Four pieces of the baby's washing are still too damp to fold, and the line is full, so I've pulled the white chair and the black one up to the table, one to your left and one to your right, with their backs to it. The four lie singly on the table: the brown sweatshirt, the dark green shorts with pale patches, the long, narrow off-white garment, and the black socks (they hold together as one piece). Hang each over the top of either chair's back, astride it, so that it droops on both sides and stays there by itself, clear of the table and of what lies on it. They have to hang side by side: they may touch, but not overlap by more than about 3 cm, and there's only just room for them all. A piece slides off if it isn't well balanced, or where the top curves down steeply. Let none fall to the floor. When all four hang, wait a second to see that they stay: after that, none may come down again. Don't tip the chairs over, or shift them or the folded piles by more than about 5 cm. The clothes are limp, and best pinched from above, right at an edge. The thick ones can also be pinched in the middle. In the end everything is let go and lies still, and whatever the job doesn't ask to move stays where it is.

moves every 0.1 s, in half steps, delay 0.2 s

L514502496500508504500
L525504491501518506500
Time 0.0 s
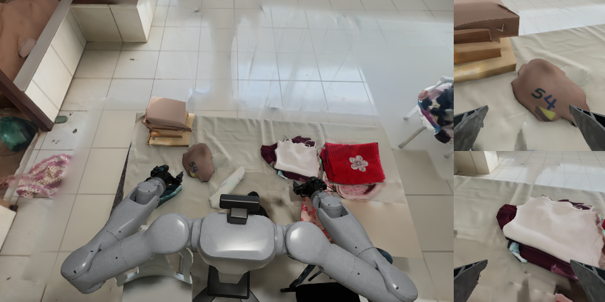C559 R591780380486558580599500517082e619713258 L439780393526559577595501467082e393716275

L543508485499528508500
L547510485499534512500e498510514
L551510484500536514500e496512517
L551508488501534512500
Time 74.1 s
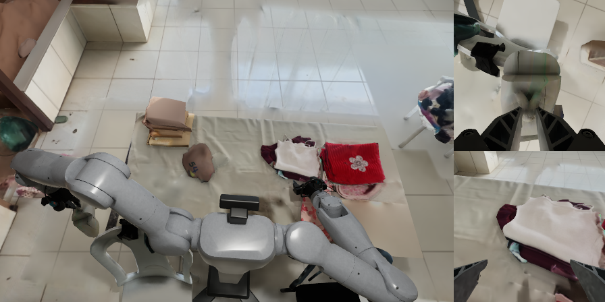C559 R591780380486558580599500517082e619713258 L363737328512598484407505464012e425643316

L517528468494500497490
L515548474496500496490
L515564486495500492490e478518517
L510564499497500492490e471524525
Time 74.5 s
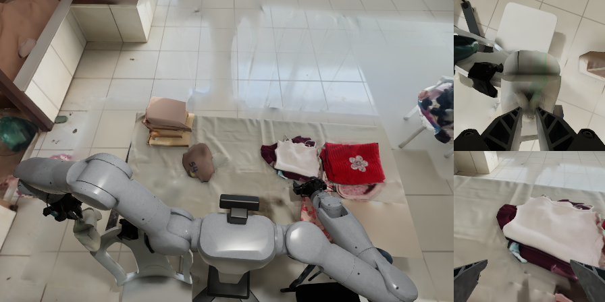C559 R591780380486558580599500517082e619713258 L366741321513597479407505464012e425642315

L503562508495502491490
L500554514495502491490
L499534512497500494490
L501528508497500494490
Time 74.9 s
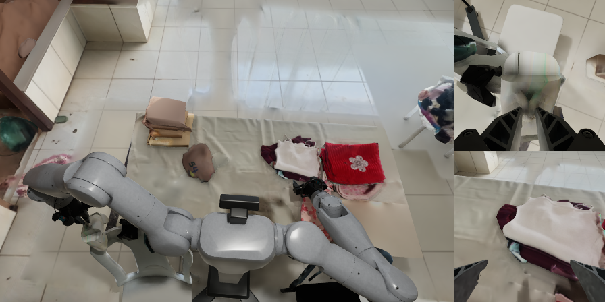C559 R591780380486558580599500517082e619713258 L367753321518596477407509464012e420647319

L499528506495502492490
L503530508495502492490
L503520506
L502516504500500496490
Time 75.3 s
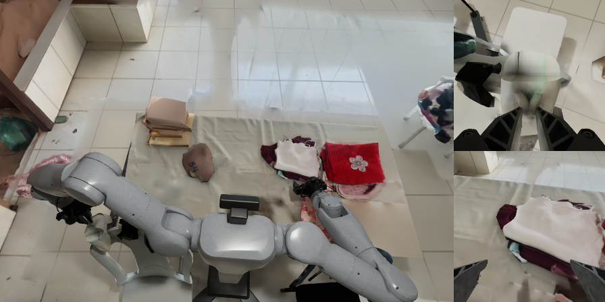C559 R591780380486558580599500517082e619713258 L367759323522594474407512464012e415651321

L500514502497500494490e492516519
L500516502e492516521
L500514502
L502512504498502498490
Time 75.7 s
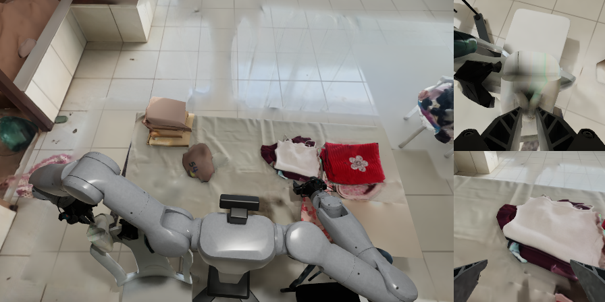C559 R591780380486558580599500517082e619713258 L367762324525593473408515464012e412654323

L502512504498502496490
L502512504
L500510502
L500504502
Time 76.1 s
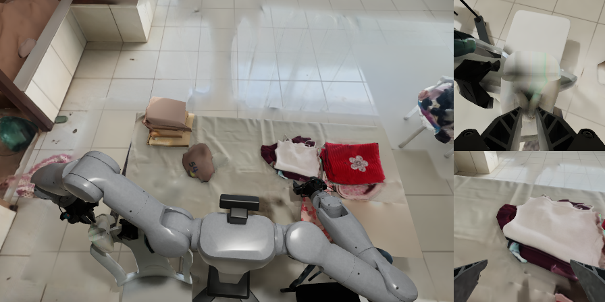C559 R591780380486558580599500517082e619713258 L368764324526592472408515464012e411656325

hold
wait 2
L502506502500500498490
L502510502
L504508500
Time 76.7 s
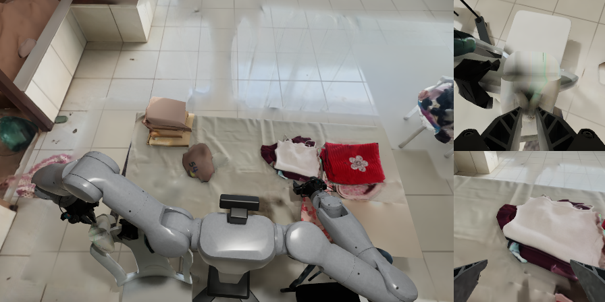C559 R591780380486558580599500517082e619713258 L367765324527592472408516464012e411657325

L502506500
L504510502
L504508502
L504508500
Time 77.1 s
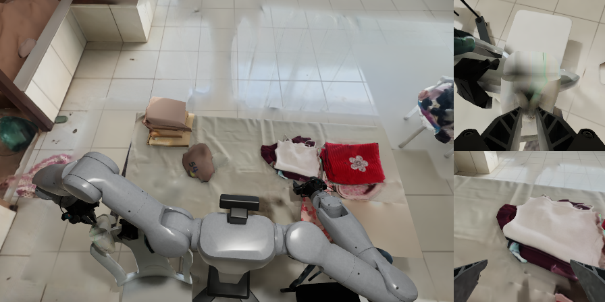C559 R591780380486558580599500517082e619713258 L368766325527592472408516464012e410658325

L502510498
L502512500
L502512500
L502510500
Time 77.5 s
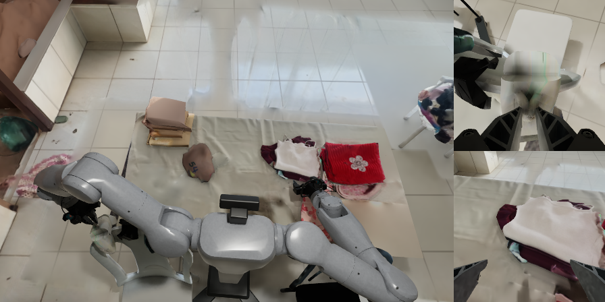C559 R591780380486558580599500517082e619713258 L368768325527592472408516464012e409659325

L502510500e499508510
L502510500e499508512
L500510498
L500510500
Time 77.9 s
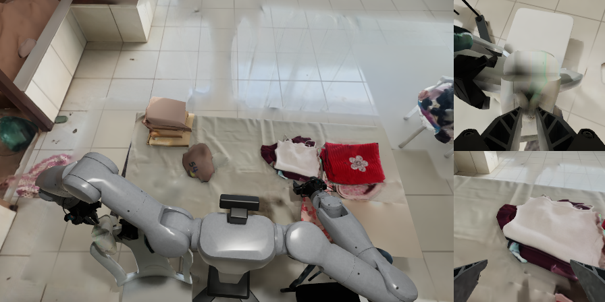C559 R591780380486558580599500517082e619713258 L368770325528592472408517464012e409660326

L502512500
L500500500
L500500500
hold
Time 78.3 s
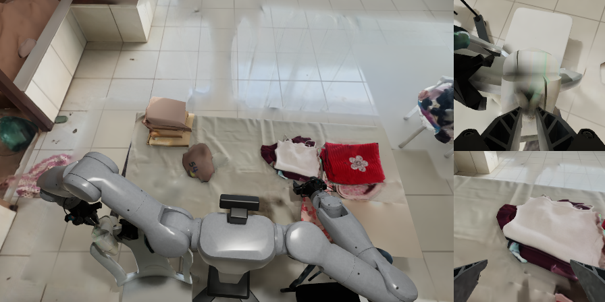C559 R591780380486558580599500517082e619713258 L368771325527592472408516464012e408660327

hold
hold
hold
hold
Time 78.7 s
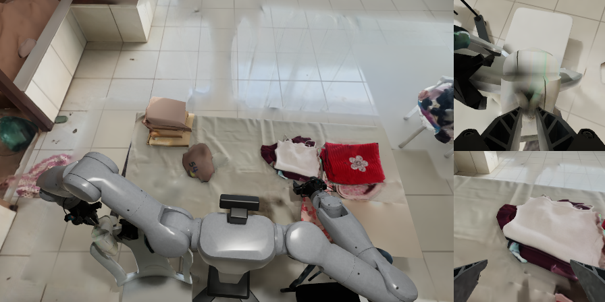C559 R591780380486558580599500517082e619713258 L368771325527592472408516464012e408661327

L502500500500500500518
L502500500500500500518
L500500500500500500515
hold
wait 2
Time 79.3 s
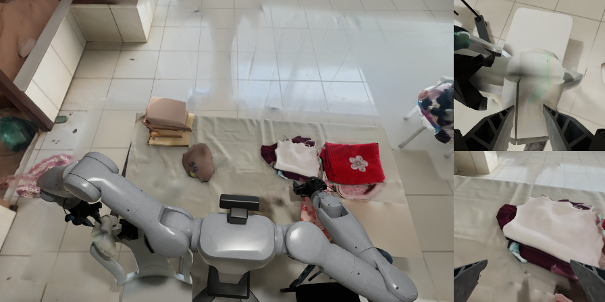C559 R591780380486558580599500517082e619713258 L368772325527592472408516464029e408661327

hold
hold
hold
hold
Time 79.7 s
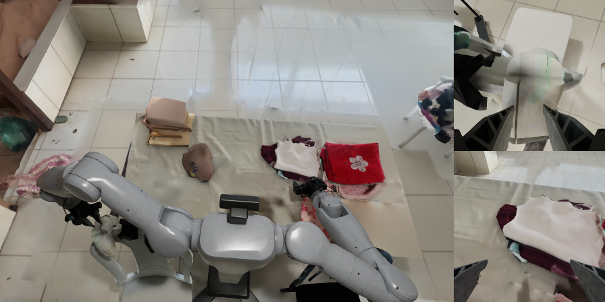C559 R591780380486558580599500517082e619713259 L368772325527592472408516464029e408660327

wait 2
R477504513497500494500 L498478502
R455506527495502489500 L495456507
R430506536492498487500 L487444511
R424506539492496485500 L485444512
R422504539492494485500 L485444512
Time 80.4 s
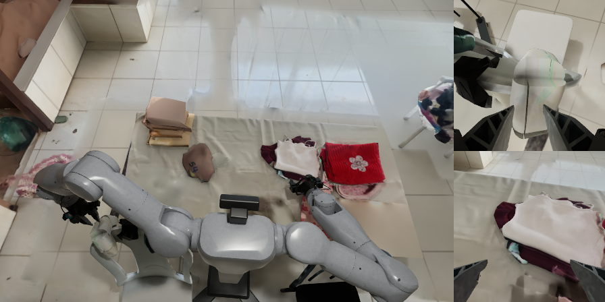C559 R587781383492561579599496513082e622712267 L367766325528592472408517464029e410659327

R446500524497494490500 L489466507
R446502520497494488500 L487464510
R440508521495498489500 L485452514
R416508525494492485500 L478440519
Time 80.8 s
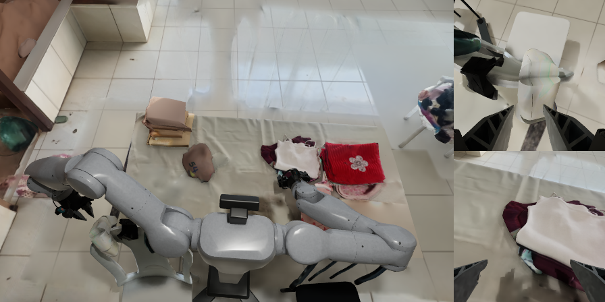C559 R576782389497565576598488513082e627706291 L365757328528592472408517465029e413656328

R441508517497494490500 L485462512
R441508513499494492500 L489472507
R439510513497498490500 L491470507
R417510515497496488500 L487464510
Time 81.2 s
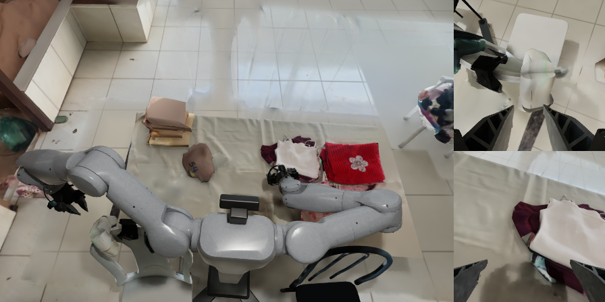C559 R565784393502567574597481514082e623698316 L363748330528592472408517464029e414656329

R443508510499496494500 L491478505
R441510511500494496500 L496492500
R440510519499500494500
R420510523499498494500
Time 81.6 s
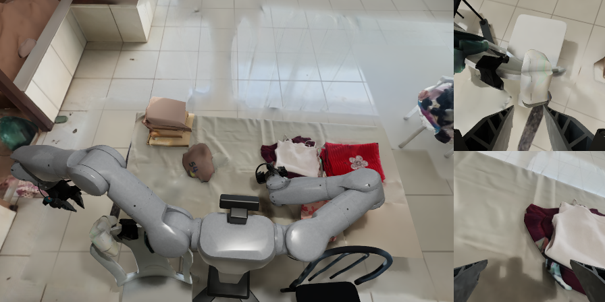C559 R554785396506568573596476514082e614698334 L361743332527592472408516464029e414656330

R445508512
R447508514
R442510521500500498500
R424508527502498496500
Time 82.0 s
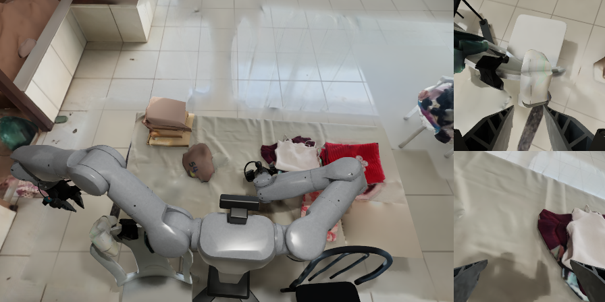C559 R543787400508568573595473515082e604701346 L361743332527592472408516464029e414656330

R447506516
R447508516
R442510521498502502500e439502533
R426510524e428502536
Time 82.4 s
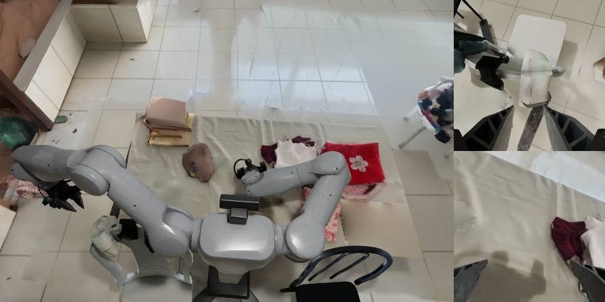C559 R533788404509567573595471515082e594704353 L361743332527592472408516464029e414656330

R448502520
R448504518500498502500
R440508521496500504500
R424508525497500506500
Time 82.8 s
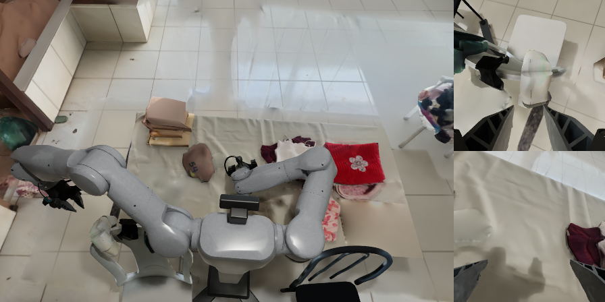C559 R521790408509568573595472514082e582705359 L361743332527592472408516464029e414656330

R451506515e455498513
R449508514496498504500e455498513
R440506525496500504500
R427506528495500507500
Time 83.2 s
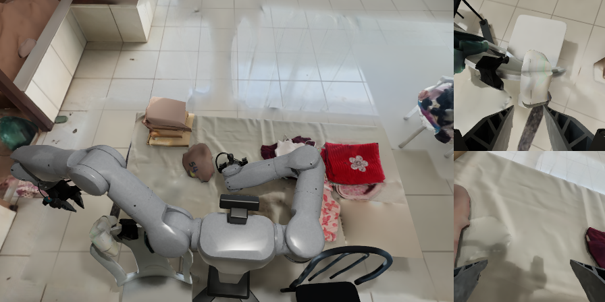C559 R511791412507570571596476514082e574707361 L361743332527592472408516464029e414656330

R451506513496500504500
R451506515495500507500 Le497498490
R442510521491502509500 Le497498490
R428508526491502509500 L501502506
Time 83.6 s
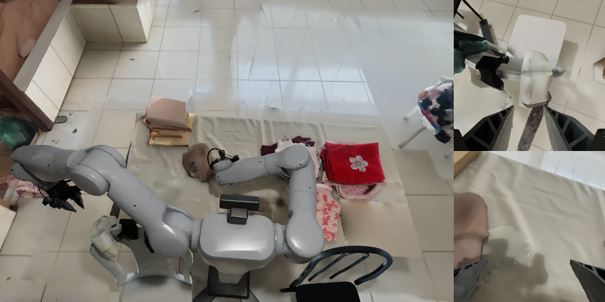C559 R501792416505572569597480514082e566709363 L361743331527592471408516464029e414656330

R451506513495500507500
R449508514493500507485
R440512519487500508485
R426508524485500512491
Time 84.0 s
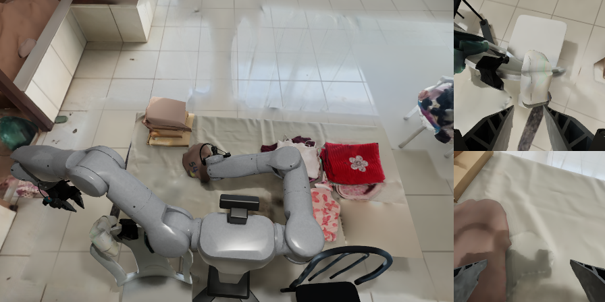C559 R490794420502576565598485514079e558711363 L361743332527592472408516464029e414656329

R451504515493500507500
R453510515491500507481
R439518517485500508481
R434516521485502510489
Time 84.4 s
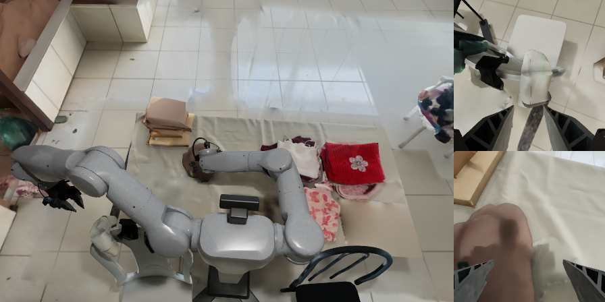C559 R479795424497581558598492515064e550714363 L361743332527592472408516464029e414656329

R449528512489500507492
R469538508492500505494
R480540502
R486530502498500502500
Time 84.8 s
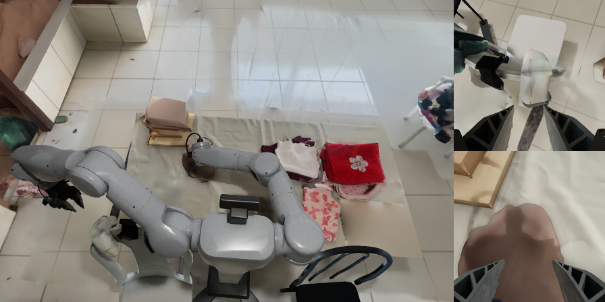C559 R469800428493586551599499516045e540718360 L361743332527592472408516464029e414656329

R492526497
R498524498
R500522498
R498516498
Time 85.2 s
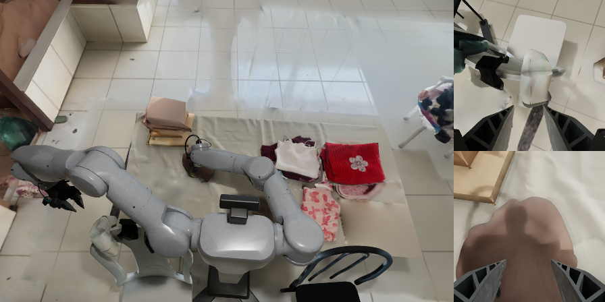C559 R467805429492586550599500515044e535722358 L361743332527592472408516464029e414656329

R500514498
R498512498e495520492
R500514498e495520492
R499516494
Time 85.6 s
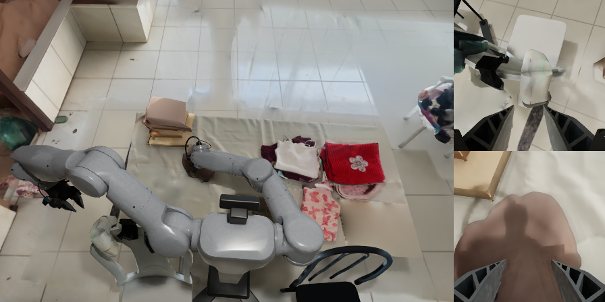C559 R467808429492586550599500516044e534724357 L361743332527592472408516464029e414656329

R500512498
R500506500
hold
hold
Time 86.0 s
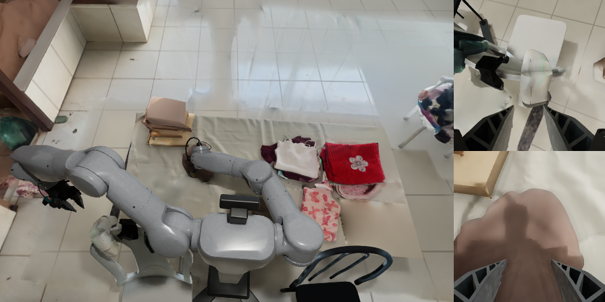C559 R467810429492586550599500515044e534726356 L361743332527592472408516464029e414656329

hold
R500504502
R501506506
R501506508500498498500
R501504506
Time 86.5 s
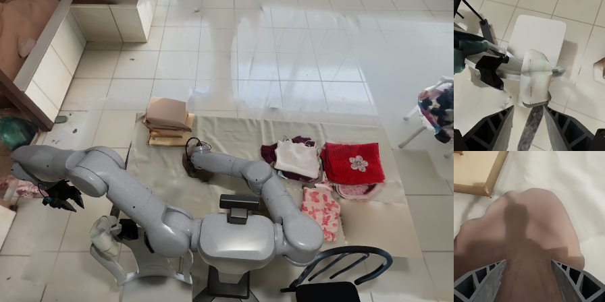C559 R467811429492586550599500515044e533726356 L361743332527592472408516464029e414656329

R501504506500498500500
R501504508
R503506510500498500500
R500504504
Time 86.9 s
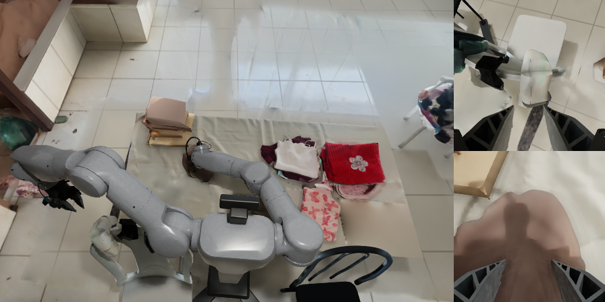C559 R467812431492586550599500517044e532727355 L361743332527592472408516464029e414656329

R500506500
R500510498
R500508498
R500508498
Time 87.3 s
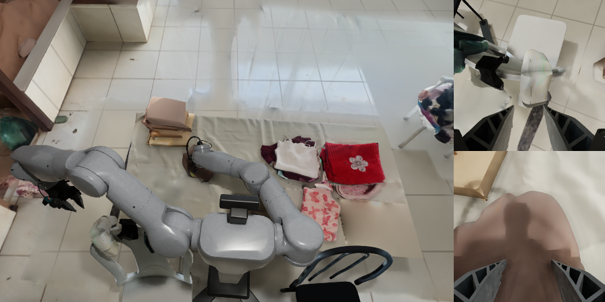C559 R468813432491586550598500518044e531727355 L361743332527592472408516464029e414656329

R500512498
R500510498e495516492
R500500500
R500500500500500500500
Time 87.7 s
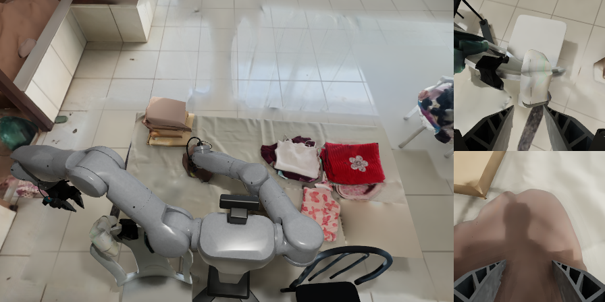C559 R468814432491586550598499518044e530728354 L361743332527592472408516464029e414656329

hold
hold
R500502500500500500490
R500504500500500500490
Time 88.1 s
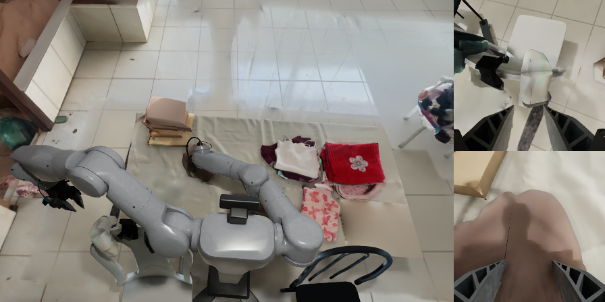C559 R468814432491586551598499518044e530729354 L361743332527592472408516464029e414656329

R500508500500500500494
R502512500
R504514500
R504510498
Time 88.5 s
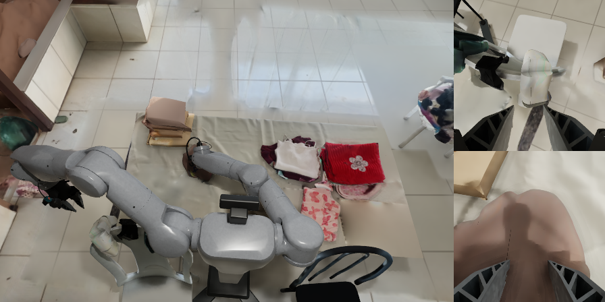C559 R467814432491586551598499519036e530729353 L361743332527592472408516464029e414656329

R504508498500500498464
R504506498500500498465
R504506498498500500469
R504506498498500500469
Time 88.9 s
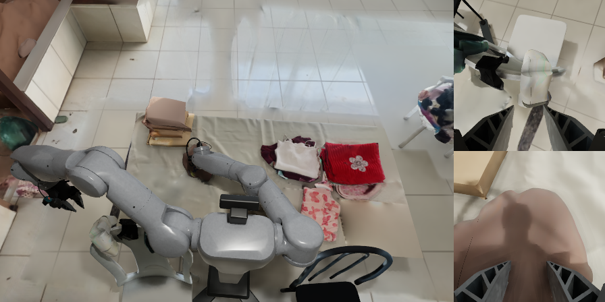C559 R467815432491585551598499519032e529730353 L361743332527592472408516464029e414656329

R504506498498500500469
R504504498
R504504498
R504504498
R504504498
R504504498
R504504498
R504504498
R504504498
R504480498
R504456498
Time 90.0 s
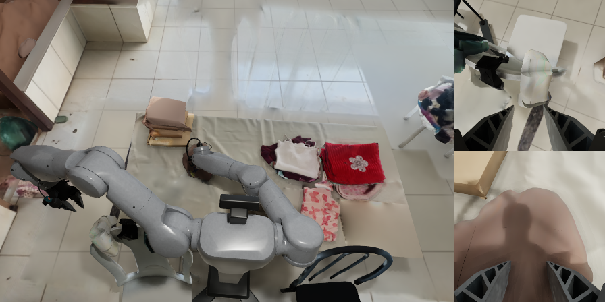C559 R467815432491585551598499519032e530729353 L361743332527592472408516464029e414656329

R502434504
R503424508
R508414503
R512406499
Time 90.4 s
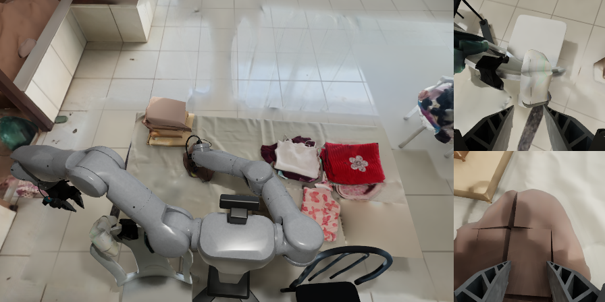C559 R468806431491586550598499519032e536725357 L361743332527592472408516464029e414656329

R523396493
R529390489
R546392483502504504490
R558398475501506508490
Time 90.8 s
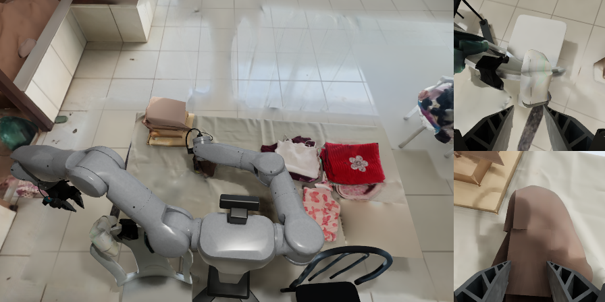C559 R470790428491587549598499519032e545718361 L361743332527592472408516464029e414656329

R568428476499510512490e597480503
R568454480498512514490
R570472476496512515490
R545482487497508508490
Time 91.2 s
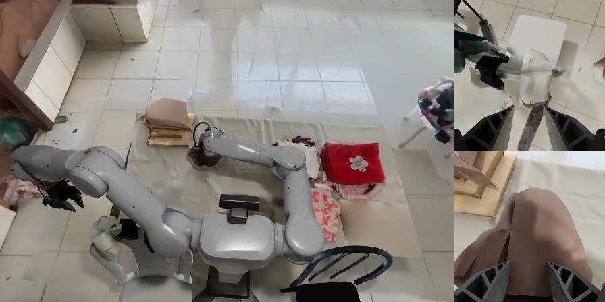C559 R481774423489586549599505514032e561711363 L361743332527592472408516464029e414656329

R547486485497508508490
R556484476497510512490
R572482474498514514490e586486474
R549488487499510508490e554482482
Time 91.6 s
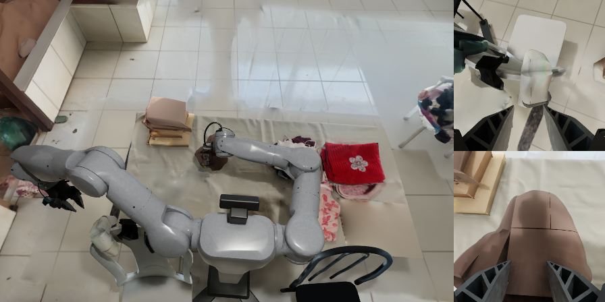C559 R492770418484587548599514507032e576711360 L361743332527592472408516464029e414656329

R549484487501508506490
R556482476499510510490
R569480472497512512490
R547488485499508508490
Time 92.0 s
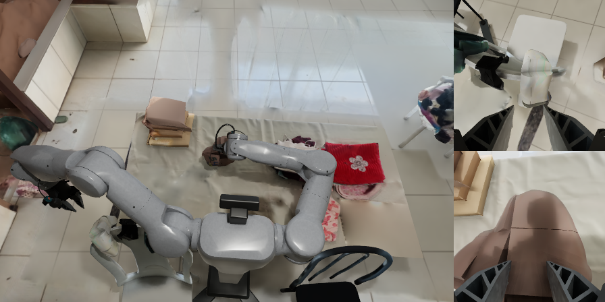C559 R501768414482586547598519501032e586709357 L361743332527592472408516464029e414656329

R546488483501508506490
R553484472499510508490e556484462
R567482468499512510490e567482448
R547486487501508506490
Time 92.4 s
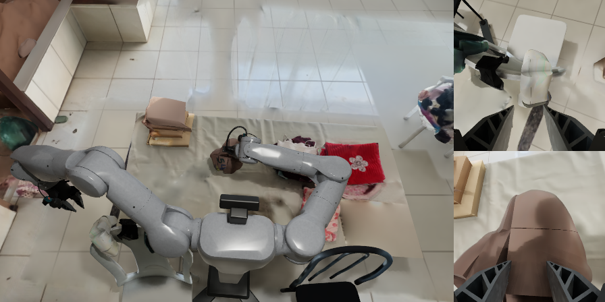C559 R511766408480586547597525495032e598709350 L361743332527592472408516464029e414656329

R546488483500506504490
R553484472501508506490
R567480466501510506490
R544484481500508504490
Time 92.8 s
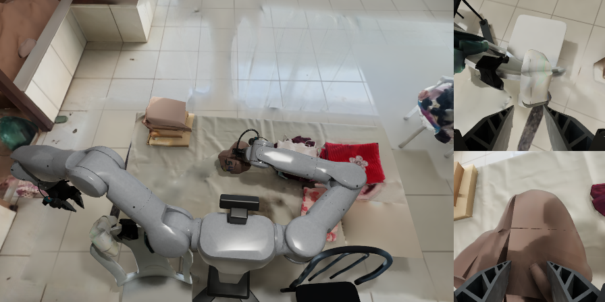C559 R521764403479586547595529489031e607707342 L361743332527592472408516464029e414656329

R544484483502508504490
R553482474503508506490
R569482468501510506490
R546486481500506502490
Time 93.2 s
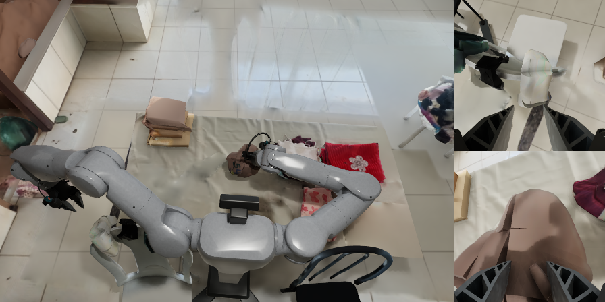C559 R531762397479585548593532485031e615706332 L361743332527592472408516464029e414656329

R546484483502506502490
R555482474502506502490
R571482470502508502490
R546486483502506502490
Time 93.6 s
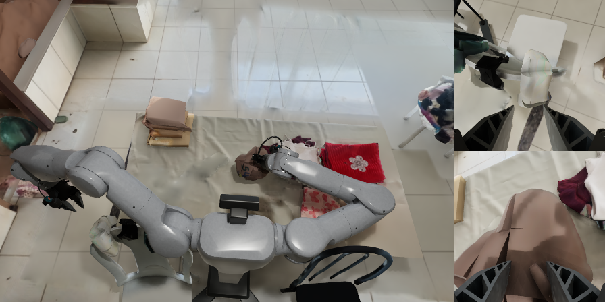C559 R541760392479585549592534481031e622705320 L361743332527592472408516464029e414656329

R546486483502506502490
R554482476502504502490
R571480472502508500490
R548486483502506500490
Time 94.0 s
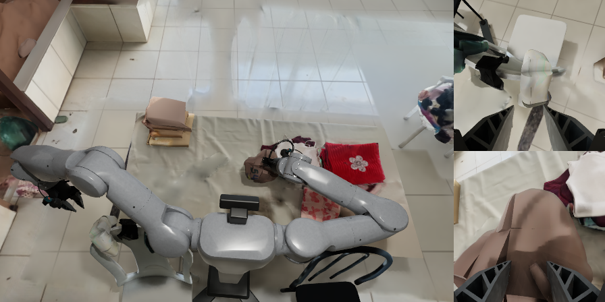C559 R551758387479584550591535478031e626704307 L361743332527592472408516464029e414656329

R546486481
R553484472500504500490
R569482466500508500490
R544486481
